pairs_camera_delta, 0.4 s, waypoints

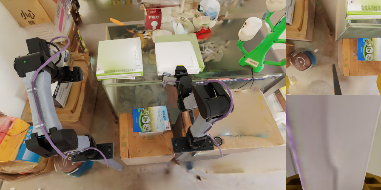R 202 -147 942, -1 -82 57, -4 -57 -82, 35. L -330 -78 732, 1 4 100, 100 -10 -1, 93. Camera 896, -2 -47 -88

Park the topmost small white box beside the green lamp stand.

R: position x=+150 y=+23 z=-32 rotation rx=+3.4 ry=-3.2 rz=-2.5 grip=-35 | L: position x=+0 y=+0 z=+0
